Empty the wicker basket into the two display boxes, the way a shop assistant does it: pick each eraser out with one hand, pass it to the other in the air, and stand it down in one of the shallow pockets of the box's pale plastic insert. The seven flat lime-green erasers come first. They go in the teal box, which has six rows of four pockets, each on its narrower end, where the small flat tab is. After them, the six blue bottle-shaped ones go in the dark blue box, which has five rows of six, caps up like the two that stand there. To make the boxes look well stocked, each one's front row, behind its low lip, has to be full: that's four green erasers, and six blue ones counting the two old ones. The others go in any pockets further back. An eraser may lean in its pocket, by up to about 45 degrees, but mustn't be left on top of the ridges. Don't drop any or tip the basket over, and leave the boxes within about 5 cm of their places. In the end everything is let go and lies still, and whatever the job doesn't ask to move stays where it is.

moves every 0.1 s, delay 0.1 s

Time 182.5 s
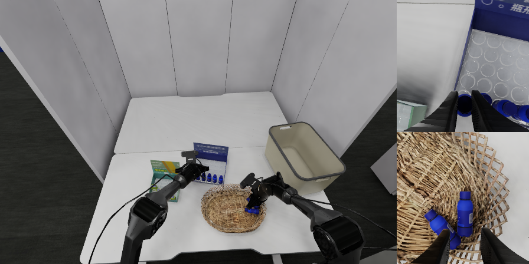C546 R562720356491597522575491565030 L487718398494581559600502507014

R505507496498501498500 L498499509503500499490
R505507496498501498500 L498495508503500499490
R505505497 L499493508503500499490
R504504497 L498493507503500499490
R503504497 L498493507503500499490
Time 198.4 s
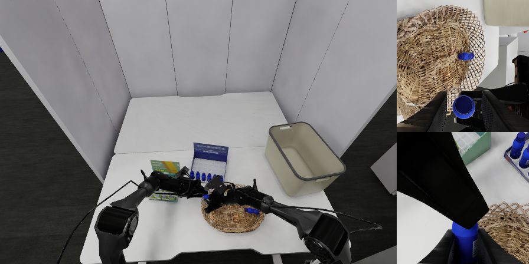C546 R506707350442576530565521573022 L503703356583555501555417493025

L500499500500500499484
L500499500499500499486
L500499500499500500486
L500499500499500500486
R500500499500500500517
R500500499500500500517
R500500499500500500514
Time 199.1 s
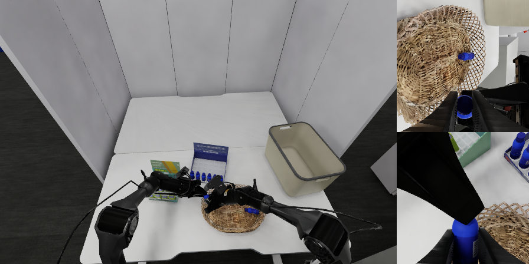C546 R506707350442576530565521573030 L503703356583555501555417493015

hold
hold
hold
R507493497 L494494508
R513485493 L487489515
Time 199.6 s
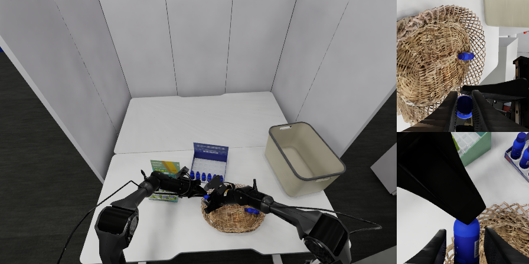C546 R506706350442576530565521573037 L503703356583555501555417494015

R531485491501496495500 L486488530507503504490
R548491489502492489500 L486489541514505509490
R566507492503486480500 L495494554524508517490
R575519494503481474500 L502498560531510522490
R579526496501478472500 L507502566536510526490
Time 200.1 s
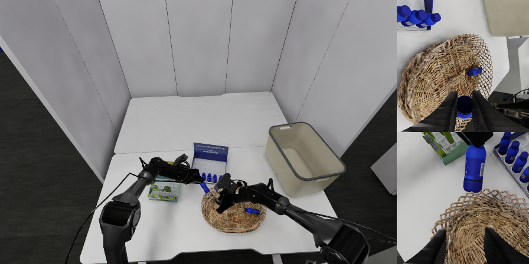C546 R520701348447580529560511579037 L500698371577563506563426476015

R581529495499476471500 L511503570538509527490
R580529495495476473500 L512503575540507527490
R580528494492476475500 L511502578541505526490
R571529494489479479500 L510507572537503522490
R561529495489481483500 L509511565533502519490
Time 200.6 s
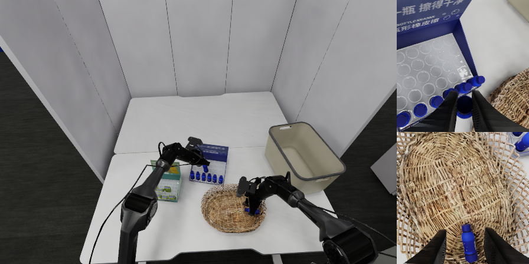C546 R551710349471594515534496594037 L505701399553578532575474439015

R539529496491488489500 L505517543522501512490
R521528497494492493500 L502520525514500506490
R509523497496497496500 L501515512508500502490
R505519496497499498500 L500510507506500501490
R504513496 L501503505504500500490
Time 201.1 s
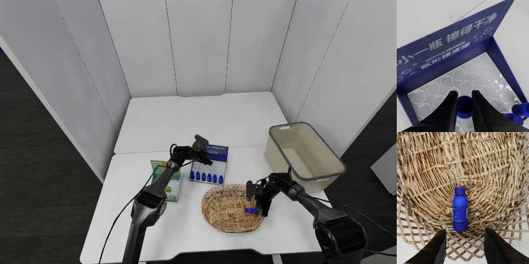C546 R562719350480598504521500598037 L506710411543576548575499434015

R504509495 L502499504503500500490
R504507495 L502496503503500499490
R504507495 L502495503503500499490
R504506495 L502495503503500499490
R504506495 L502495503503500499490
R504506495 L502494503503500499490
R504506494 L502495503503500499490
R504506494 L502495503503500499490
R504505495 L502495503503500499490
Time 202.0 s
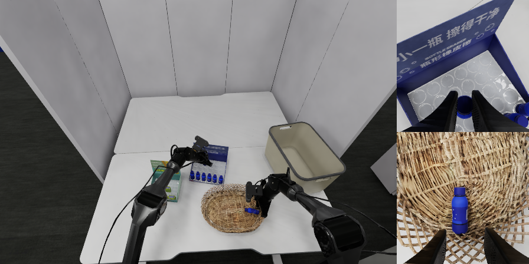C546 R562720349481598504521500598037 L506711411543576548575500434015

R504504496 L502495503503499499490
R503504496 L502495503503499499490
R503503497 L501495502
R502502498 L501495502
R501502498 L501495502
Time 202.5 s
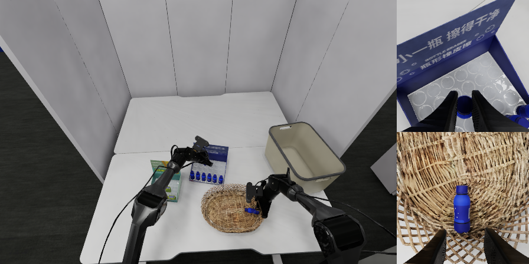C546 R563721349481598503521501598037 L507711412543576549575500434015

R501501498 L501495502
R501501498 L501495502
R501501498 L501495502
R501501498 L501495502
R501501498 L501495502
R501501498 L501495501
L500496500
L500497500
L500496500
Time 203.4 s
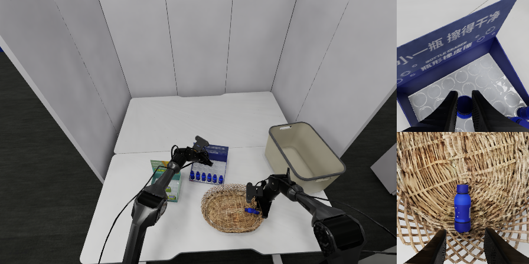C546 R563722349481598503521501598037 L507711412543575550575501434015

L500496500
L500496500
L500496500
L500496501
L500497500
L500498500
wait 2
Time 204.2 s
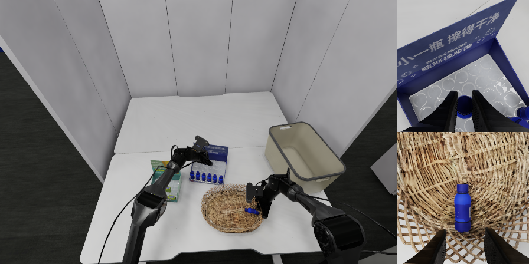C546 R563722349481598503521501598037 L507710412543575550575501434015

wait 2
R499509500 L500506498
R497518500 L500513496500501501490
R496528501 L500518497
R494533502 L501519499
R493531503 L501519500
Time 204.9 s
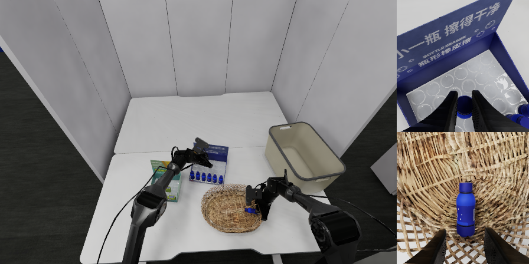C546 R563728348483598501521503598037 L507714411543575550575501434015

R491526503 L501521501
R491519504 L500526500
R492514503 L500528500
R494509503 L500528500
R495505502 L500527500
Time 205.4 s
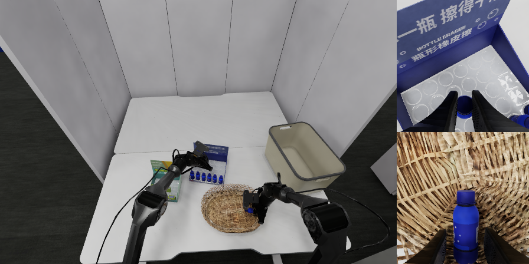C546 R562738348483598501521502598037 L507720411543574551575502434015

R495502501 L500522500
R495501501 L500518500
R495500501 L500513500
R495500501 L500512500
R495499501 L500512499
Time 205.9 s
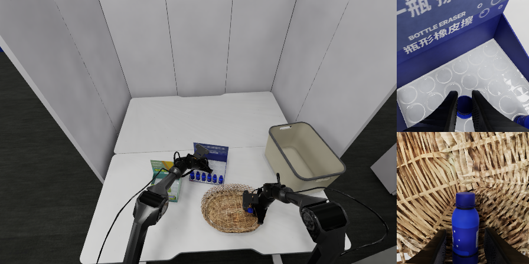C546 R562739348483598502521502598037 L507725411543574551575502434015

R495499501 L500513499
R496499501 L500514500
R496500501 L500515500
R496500501 L500515500
R496499501 L500513501
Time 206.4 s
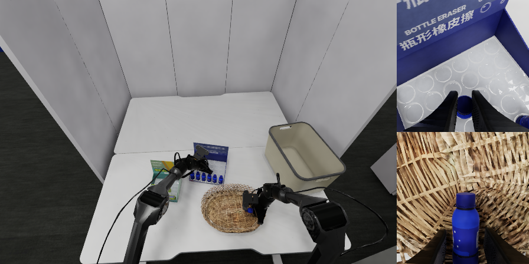C546 R562739348483598502520502598037 L507727411543575551575502434015

R496499501 L500511501
R496499501 L500510500
R496499501 L500509500
R496499501 L500507500
R496500501 L500506500
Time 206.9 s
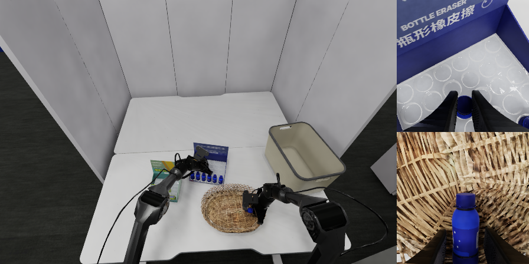C546 R562739348482598502521502598037 L507729411543575551575502434015

R497500501 L500506500
L500506500
L500506500
L500506500
L500505500
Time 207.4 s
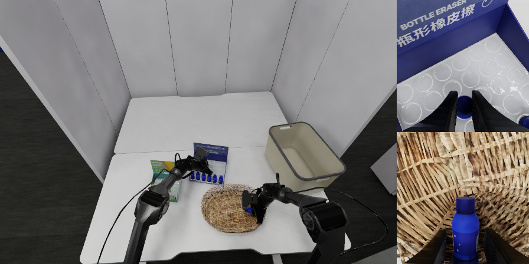C546 R561739349482598502521502598037 L507729411543575551575502434015

L500503500
L499503500
L499503499
L499503499
L499503499
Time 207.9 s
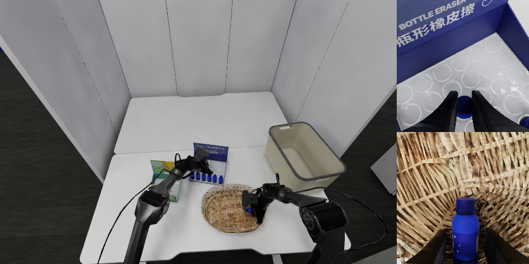C546 R561739349482598502521502598037 L507730412543575551575502434015

L499503499
L499503499
L499503499
L499503500
L499503500
R500500500500500501463 L499503500499500500514
R500500500500500501463 L499503499499500500513
R500500500500500500476 L499503499499500500510
R501500500500500500478
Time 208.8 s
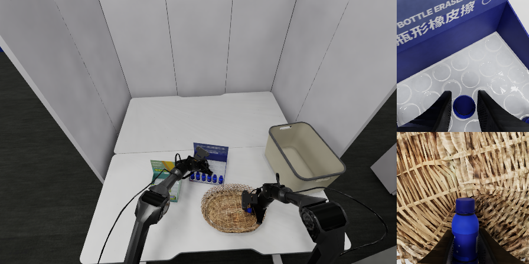C546 R560739349481598502520502598023 L507730412543575550575501434026

R502500500500501500478
R502500500500501500478
R501490500 L499490500
R501480499 L499480500
R500462500 L499461499
R500448501 L498444498499499499500
R485442503503504503490 L492436482492497494500
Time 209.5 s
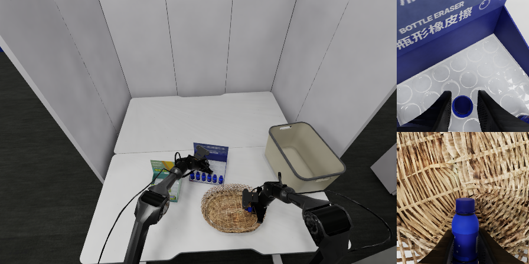C546 R560733348480598502521502598022 L507726411543576549574501433026

R470442502505509506490 L486436466484496489500
R451452502507515512490 L480448448476494484500
R439461503507520516490 L475460438470493480500
R432469504505523521490 L475470431466492478500
R429471507505525523490 L476473429464492476500
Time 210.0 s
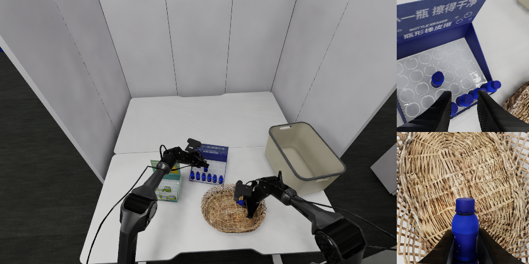C546 R544715348470595511534500594022 L502703396554577534576472442026

R428470509503526525490 L478475429464492475522
R427469510501526526490 L479476431464492474522
R433472509498524525490 L483483440468493477512
R440476508496522523490 L487488447471494479500
R456486507496517518490 L498496460479496485500
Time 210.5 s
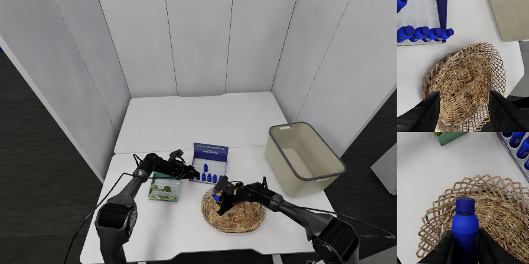C546 R517707348449582525561514578022 L492695371575565510565428476048

R468493507498512513490 L506501470486499489500
R482499507500507508490 L509503481492500494500
R490501506501504505490 L509502486496502496500
R496499505501502503490 L507499490498502498500
R499499503 L505498492
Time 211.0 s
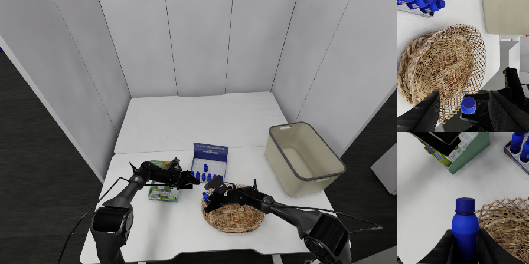C546 R506707349442576529568526569022 L493696363582557503557418491048

R500498502 L503498494
R500498502 L502498494
R501498503 L502498495
R501498503 L502498495
R501498503 L502498495
R500498502 L502498495
R500498502 L502497495
R500498502 L502498495
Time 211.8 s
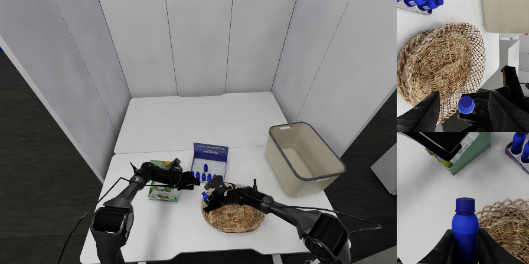C546 R506707349441576529568526569022 L494697362582557503557418491048

R501498502 L501498497
R501498502 L501498497
R500498502 L500499497
R500498502 L500498497
R500498502 L501498498
R500498502 L501498498
R500498501 L501498498
R500498501 L501498498
R500498502 L501498498
R500499502 L500498498
R500499501 L500499498
L508503494501501500500
L515508489501501501500
L519512488
L519514491
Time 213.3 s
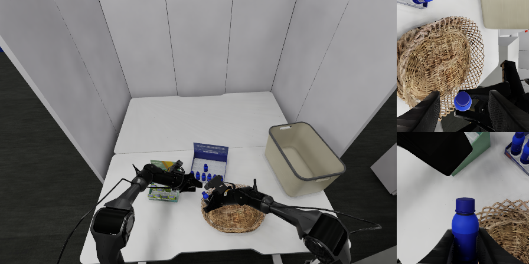C546 R506707349441575529568526569022 L497698359582557501557418490048

L514511495
L511509497
L506507499
L504506500
L501505501
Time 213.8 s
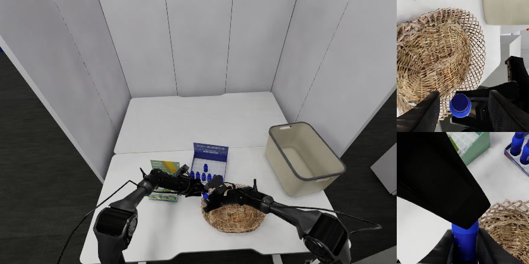C546 R506707349441575530568526569022 L502701356582557501557418490048

L500504501
L500503501
L499503502
L499503502
L499503502
L499503502
L499503502
L499502501
L500502501
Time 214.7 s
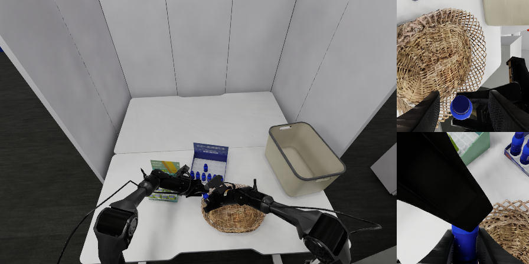C546 R506707349441575530568526569022 L503701356582557502557419489048

hold
hold
hold
L500501500500500500460
L500501500500500500460
L500501500500500501466
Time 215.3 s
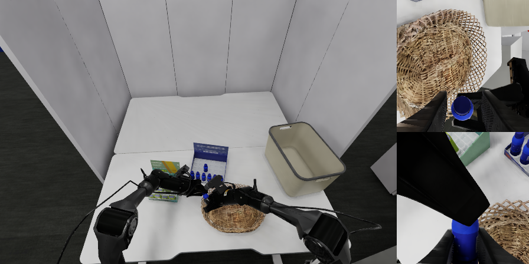C546 R506707350441575530568526569022 L503702357582558503558419489025

L501500499500500500485
L501500499499500500486
L500500499499500500486
L501500499499500500487
R500500500500500500517
R500500500500500500517
R500500500500500500514
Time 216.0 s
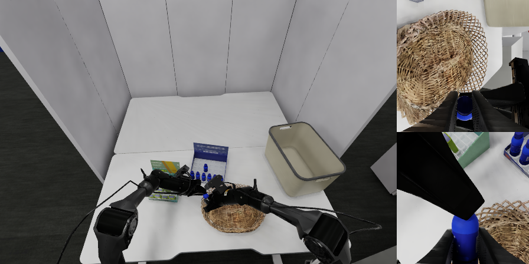C546 R506707350441575530568526569030 L503702357582558503558419489015

hold
hold
hold
R506493497 L494494508
R512485494 L488489515
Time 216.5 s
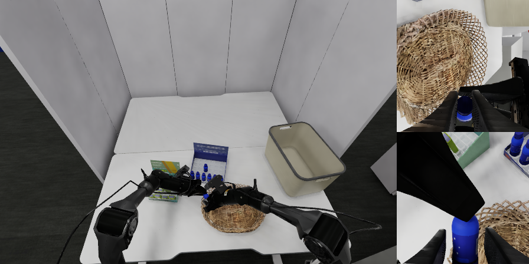C546 R506707350441575530568526569037 L503702357582558503558419490015

R529480489500502498500 L491487529507504504490
R544480485499503496500 L494488540514507509490
R561487484499507493500 L508493550524510515490
R570494484499510490500 L518498556531512520490
R576500485500513489500 L528502560537513522490
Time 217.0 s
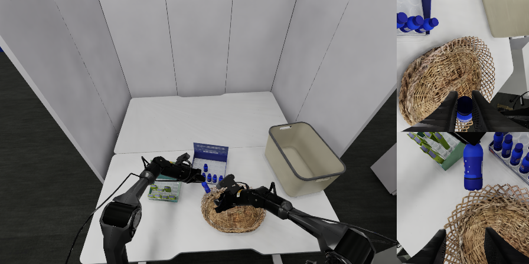C546 R520699345445576534572523565037 L503698371576565507564428472015

R578503485501515489500 L531504565540511523490
R579503486502517489500 L532503569542509522490
R578503486502518490500 L533502572543508521490
R571502487502518491500 L529507566539506518490
R563502488502517491500 L525511559536505515490
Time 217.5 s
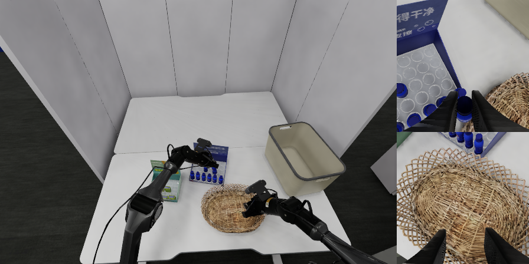C546 R551698340464581547587511548037 L517700396558575533571474434014

R549502491502514493500 L514517539524503509490
R539502493501512494500 L505520523515501505490
R526502494500508496500 L500514512508500502490
R518502495500506497500 L498509508505500501490
R511502497500503498500 L499503505504500500490
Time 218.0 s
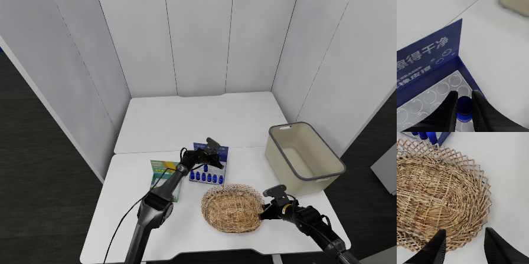C546 R568698337479581554594503533037 L522709407551571548569499428014

R507502498 L500499504
R504502498 L500497504
R503501498 L500494504
R503501499 L500495503
R503501499 L500495503
R503501499 L500495503
R503501499 L500494503
R503501499 L500494503
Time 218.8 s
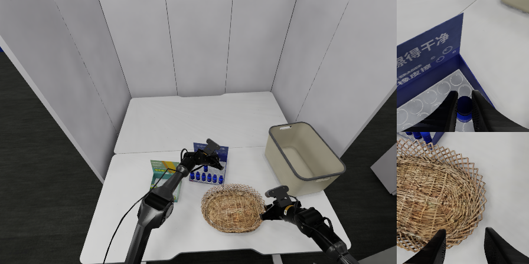C546 R570698337480581555595502531037 L522711408551571549569500428014

R502501499 L500495503
R501501498 L500495502
R501501498 L500495502
R501501498 L500495502
R501502499 L500495502
R501501498 L500501501
R501501499 L499508501503501500490
R501501499 L499513501503501500490
L500513501
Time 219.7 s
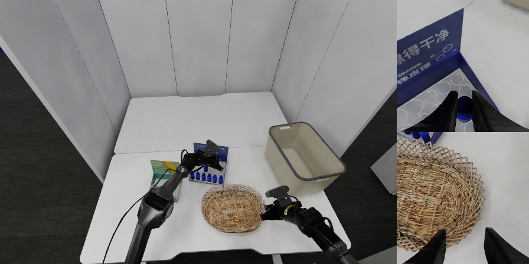C546 R570698337481581555595502530037 L522713407551570549569501427014

L500513502
L500514503
L500518503
L499520502
L499521502
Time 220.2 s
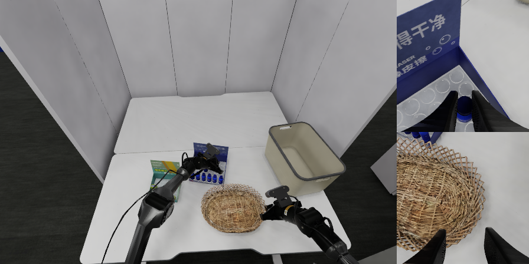C546 R570698337481581555595502530038 L522719408552569550568502427014

L499520502
L499515502
L499511502
L499507502
L499505502
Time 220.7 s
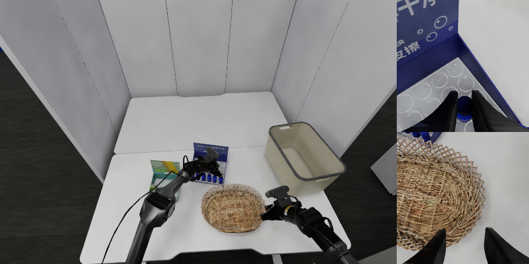C546 R570698337481582555595502531038 L522726407552569550568502427014

L499505502
L498506501
L499508502
L499509502
L499509502
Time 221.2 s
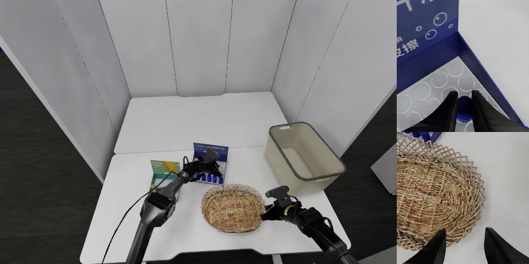C546 R570698337481582555595502531038 L522727408552569550568502427014

L499510502
L499508501
L499506502
L499503502
L499502502
